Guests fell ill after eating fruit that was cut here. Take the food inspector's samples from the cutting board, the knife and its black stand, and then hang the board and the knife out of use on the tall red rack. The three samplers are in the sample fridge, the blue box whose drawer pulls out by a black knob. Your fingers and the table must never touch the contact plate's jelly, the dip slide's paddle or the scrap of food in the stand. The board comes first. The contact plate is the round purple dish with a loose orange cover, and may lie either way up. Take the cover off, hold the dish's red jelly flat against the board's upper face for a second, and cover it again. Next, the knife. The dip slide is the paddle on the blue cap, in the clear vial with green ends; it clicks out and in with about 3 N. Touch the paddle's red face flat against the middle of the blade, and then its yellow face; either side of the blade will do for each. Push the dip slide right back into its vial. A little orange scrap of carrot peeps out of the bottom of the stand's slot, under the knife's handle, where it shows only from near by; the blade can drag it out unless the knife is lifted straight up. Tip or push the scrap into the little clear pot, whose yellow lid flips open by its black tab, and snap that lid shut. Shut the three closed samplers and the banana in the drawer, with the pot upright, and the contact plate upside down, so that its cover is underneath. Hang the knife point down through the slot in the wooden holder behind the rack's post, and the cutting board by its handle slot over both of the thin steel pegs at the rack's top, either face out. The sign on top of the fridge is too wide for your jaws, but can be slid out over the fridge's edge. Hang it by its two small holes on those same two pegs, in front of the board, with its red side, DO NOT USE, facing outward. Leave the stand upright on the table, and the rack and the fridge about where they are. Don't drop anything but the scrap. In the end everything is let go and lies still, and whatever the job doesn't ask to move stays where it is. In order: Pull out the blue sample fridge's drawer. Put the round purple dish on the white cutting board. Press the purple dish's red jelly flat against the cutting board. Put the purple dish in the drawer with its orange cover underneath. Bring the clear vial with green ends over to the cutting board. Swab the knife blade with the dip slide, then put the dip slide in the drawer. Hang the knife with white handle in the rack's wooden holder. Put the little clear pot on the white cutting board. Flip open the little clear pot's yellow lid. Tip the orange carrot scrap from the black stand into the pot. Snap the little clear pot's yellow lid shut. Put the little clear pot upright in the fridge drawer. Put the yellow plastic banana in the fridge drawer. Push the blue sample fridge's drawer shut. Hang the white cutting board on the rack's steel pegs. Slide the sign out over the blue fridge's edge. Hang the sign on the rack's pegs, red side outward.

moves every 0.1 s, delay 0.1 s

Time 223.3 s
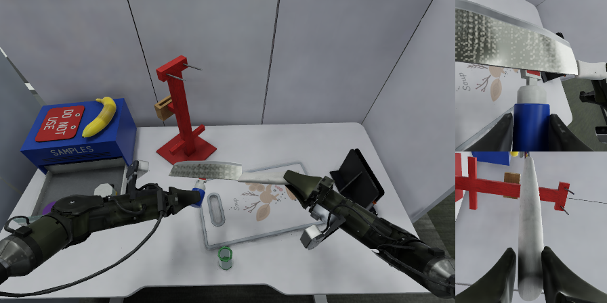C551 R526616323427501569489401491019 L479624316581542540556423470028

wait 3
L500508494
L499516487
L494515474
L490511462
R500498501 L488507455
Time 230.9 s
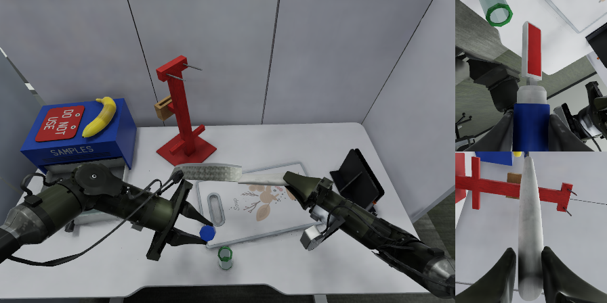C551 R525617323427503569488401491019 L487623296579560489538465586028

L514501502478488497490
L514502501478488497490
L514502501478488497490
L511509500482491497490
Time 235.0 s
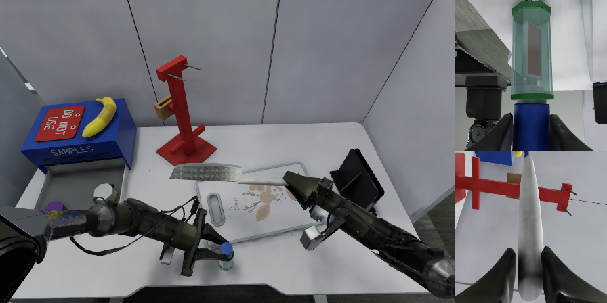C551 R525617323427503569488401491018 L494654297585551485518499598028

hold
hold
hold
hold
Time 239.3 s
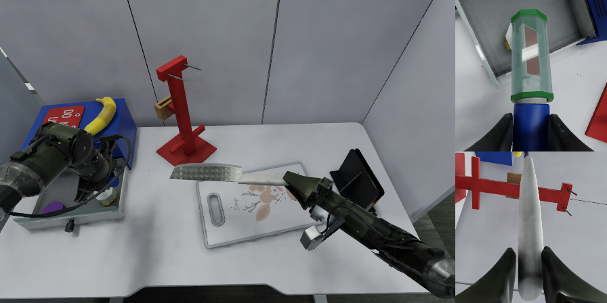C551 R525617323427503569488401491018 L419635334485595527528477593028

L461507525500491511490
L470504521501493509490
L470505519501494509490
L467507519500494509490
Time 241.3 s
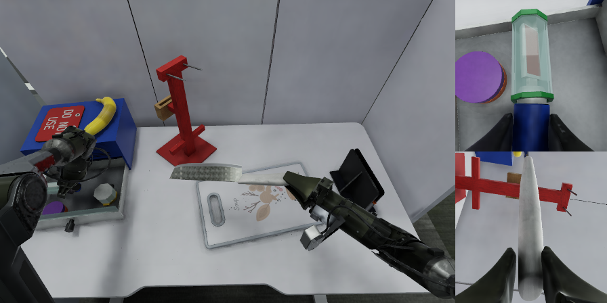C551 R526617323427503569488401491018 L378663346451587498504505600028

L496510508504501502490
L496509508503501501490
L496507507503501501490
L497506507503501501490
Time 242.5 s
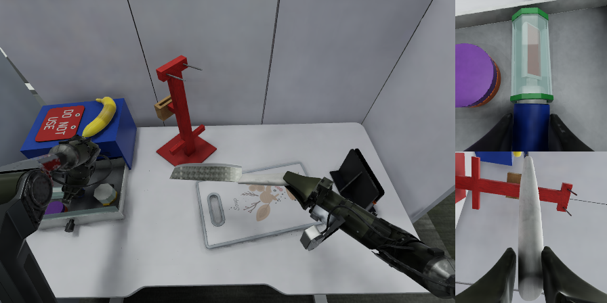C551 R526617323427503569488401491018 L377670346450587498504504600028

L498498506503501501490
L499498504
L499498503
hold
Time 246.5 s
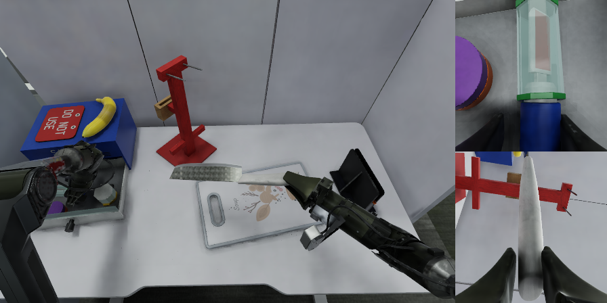C551 R526617323427503569488401491018 L376675347450586499505504600042

L499491504
R491503504493499500490 L502479503
R481507507486499500490 L505467502
R480509508484499499490 L505466500
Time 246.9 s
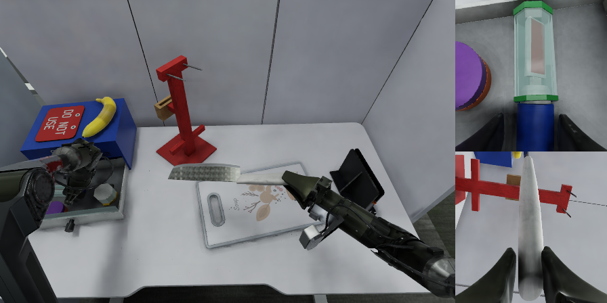C551 R523616324426505567488401494018 L376670348449586502504501600042

R479513509481502499490 L511465496499500499500
R478516510479503499490 L516466492499501497500
R481515510481503499490 L517470491499501497500
R482514510482504499490 L524477487500503494500
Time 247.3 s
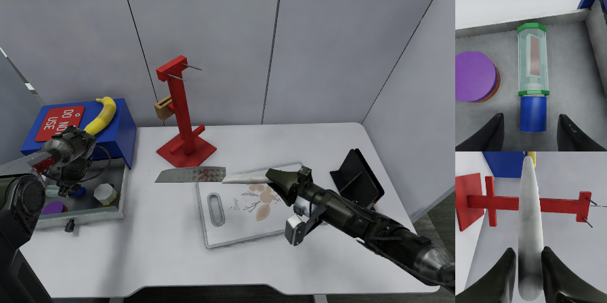C551 R515619326426518565487402513018 L380658347451587503505499600042

R481514509482505499490 L531483482501504491500
R480513509482506499490 L536488479501506489500
R481514510482507499490 L540490478502507488500
R481513510482508499490 L541491480503508488500
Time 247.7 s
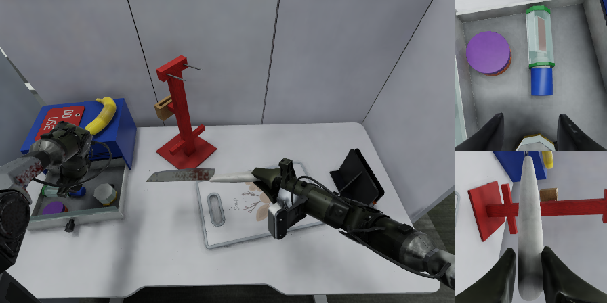C551 R508622329429529564488405530018 L390652341460591507509496599042

R482513509483508499490 L541491483504508488500
R481513509483509499490 L542490487505508487500
R480513509482510498490 L544490489506509487500
R482513509484510498490 L540491491506509488500
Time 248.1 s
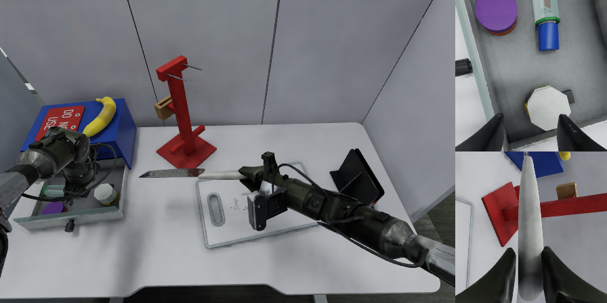C551 R501625332434541563491412547018 L403647336474595515516489598042

R483512509484512498490 L541491493506509488500
R482513508485512497490 L543490495507510487500
R484512507486512498490 L539491497506509489500
R484511508486512498490 L540491499506509488500
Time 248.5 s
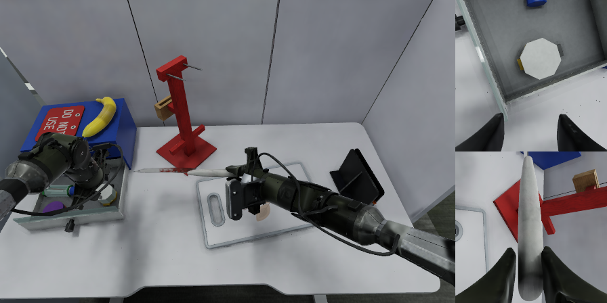C551 R494627334441550563495420559018 L414644334486596523522480595042

R484511508486514499490 L542490501506510488500
R485510507487513499490 L538491502506509489500
R486510506488513499490 L540490504506509488500
R485510507489513498490 L542489506506509488500
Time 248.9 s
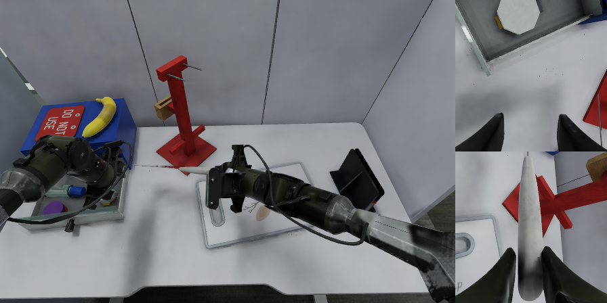C551 R488630337449559563505429570018 L426640334501595530528471592042

R486509507489513498490 L540489507506509488500
R486509506490514498490 L541487512506509488500
R487508506490515498490 L541485516507509488500
R488508505491515498490 L540486517506508489500
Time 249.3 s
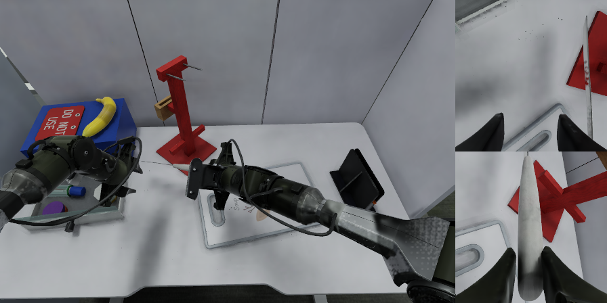C551 R482633339458566562515438577018 L438637336516592535531462587042

R494506504494511498490 L530492513504506492500
R496505503495509499490 L525495512503505493500
R497504504496508499490 L522496512503504494500
R497503504497508499490 L521496512502504495500
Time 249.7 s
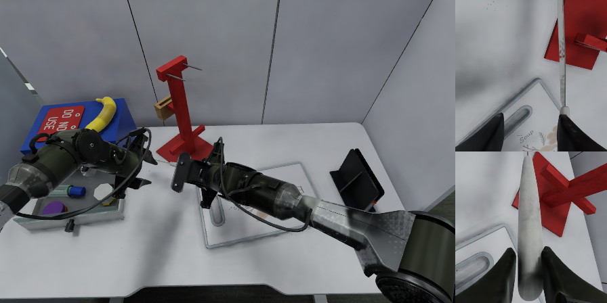C551 R478635341465571561525444579018 L448633340528588538533454583042

R498503503497507498490 L518497511502503496500
R499502502498506498490 L515498510502503496500
R500502502498505498490 L513499509502503497500
R500501502498504498490 L512499509501502497500
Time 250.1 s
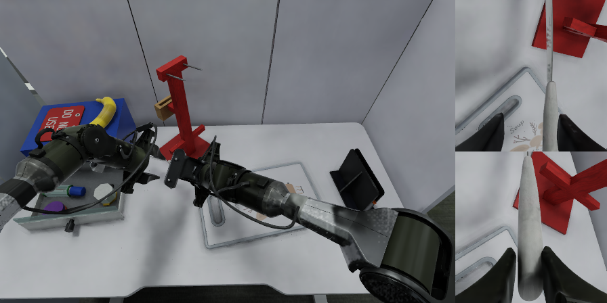C551 R476636341468572561530447579018 L452631342532587538533452581042

R500501502498504498490 L512499508501502497500
R501501501499504498490 L511499508501502497500
R501501501499503498490 L511500507501502497500
R502501501500502498490 L508500506
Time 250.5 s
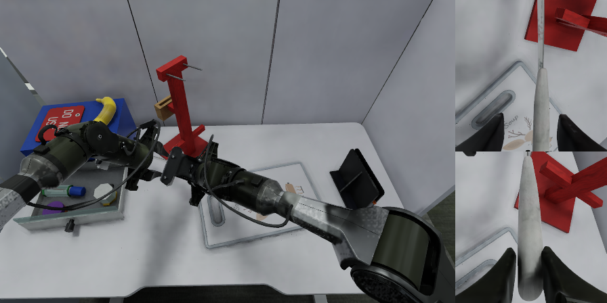C551 R475636342470574560533449579018 L455630344535585538533450580042

R503500501500502497490 L506501504
R504500501500501497490 L504502504
R504500501 L503502504
R504500501 L503502503
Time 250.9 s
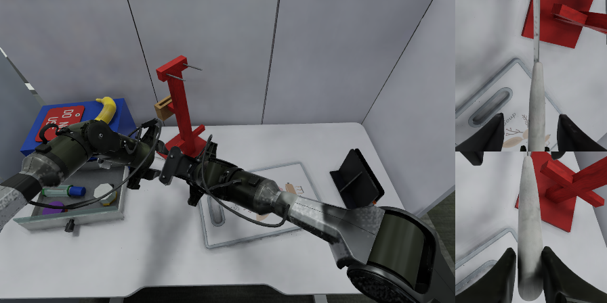C551 R474636342470574560534449579018 L456630344536585539533450580042

R505500501501501497490 L503502503
R504499501 L503502503
R503499501 L502501502
R501499501
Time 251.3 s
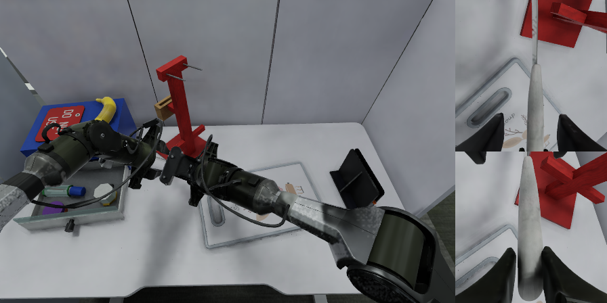C551 R475637342473575560534449579018 L457631345537585539533450580042

hold
hold
hold
hold
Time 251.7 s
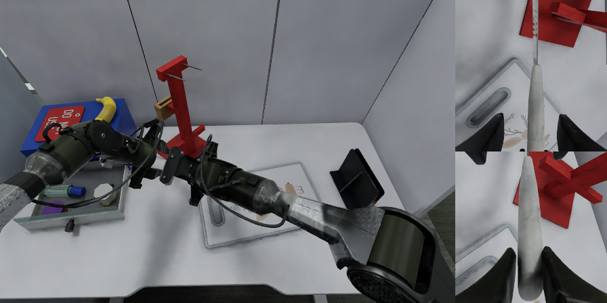C551 R475636342473575561533448579018 L457631345537585539533449580042

hold
L504508505
L508514509
L509517511
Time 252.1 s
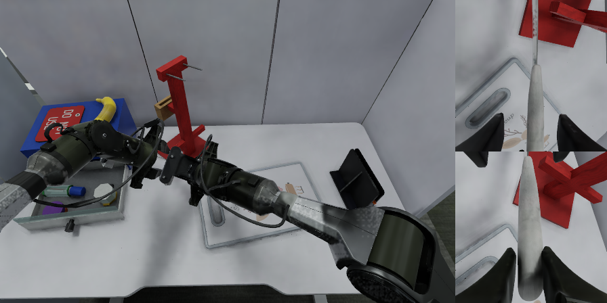C551 R475636342473575561533448579018 L457632345537585539533449580042

L508515509
L506512507
L504508504
L503507503
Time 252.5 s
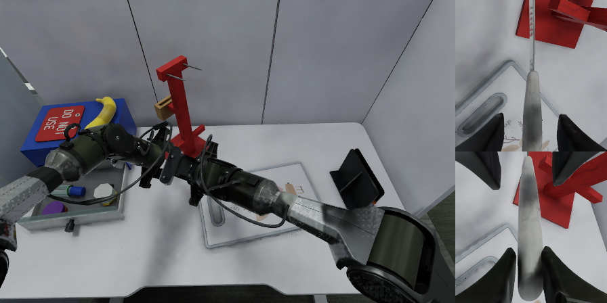C551 R475636342473575561533448579018 L460637349537585539533449580042

L503507503
L503508504
L503508504
L503507504
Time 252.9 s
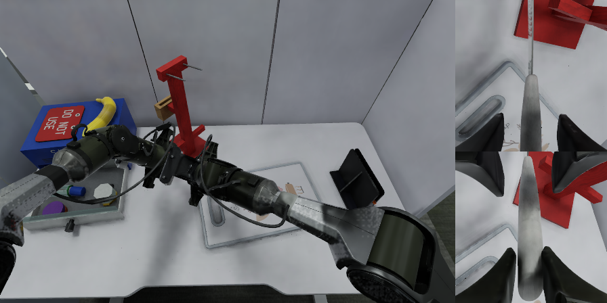C551 R475636342473575561533448579018 L461639350537585539533449580042

L503505503
L502503502
hold
L500500500500500500460
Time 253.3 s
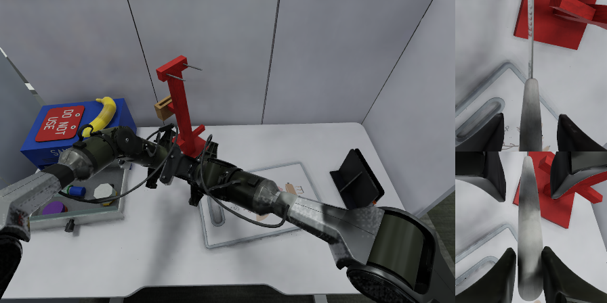C551 R475636342473575561533448579018 L462641350536585538533450580042

L500500500500500500460
L500500500500500500472
L500500500500500500484
L500500500500500500484
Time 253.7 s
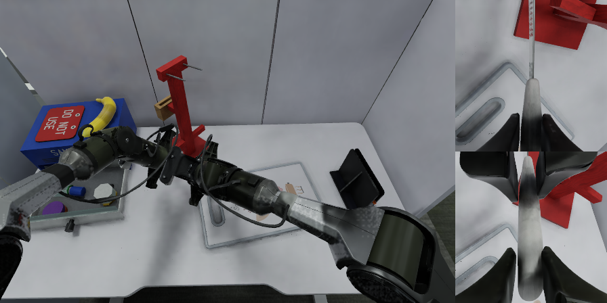C551 R475636342473575561534448579018 L462641350536585538533450580017

L500500500500500500484
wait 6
R500500500500499500528
R500500500500499500528
R500500500500499500522
hold
L500498500
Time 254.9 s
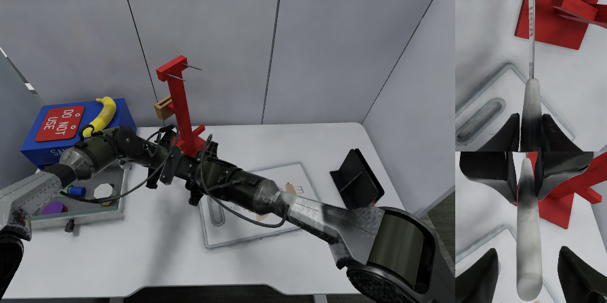C551 R475636342473574561533448579044 L462641350536585538533450580017

hold
hold
hold
hold
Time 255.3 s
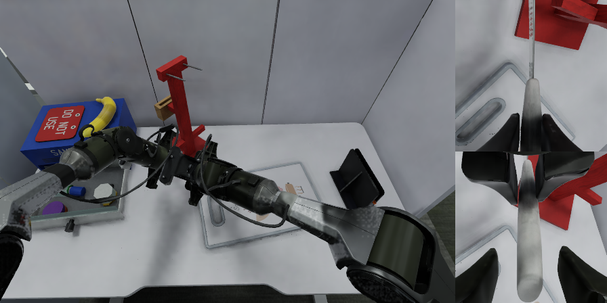C551 R475636342472574561533448579044 L462641350536585538533450580017

R506490490
R510479481
R514472476
R521476472
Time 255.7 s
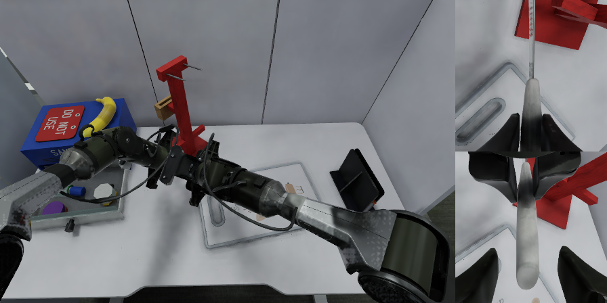C551 R476631339471574561534448579044 L462641350536585538533450580017

R528482471
R530488473499502497500
R534493475499502498500 L496485499502496496490
R538498476 L493471498504492493490
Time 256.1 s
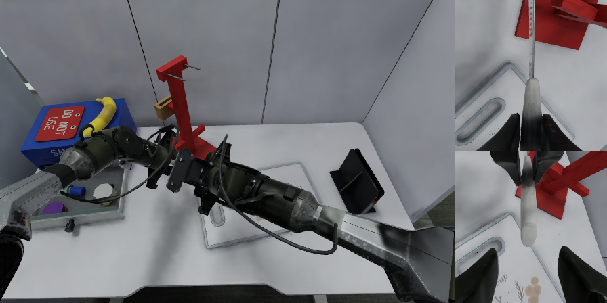C551 R483624330470573561533448579044 L462641350537585538533450580017

R540501478 L491464497504490490490
R539500479 L488464496504489489490
R538500479 L487466496503489488490
R537499480500500499500 L488468496503489488490
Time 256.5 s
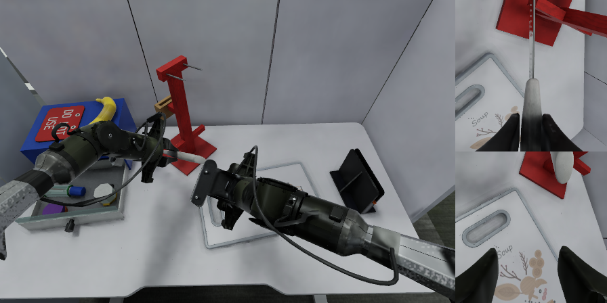C551 R497623321471574561533449579044 L460627350542577549518441578017

R537499479 L488467497502489488490
R538500479 L488467497502489488490
R538501478 L489468498502490488490
R526503486 L488463500504489486490
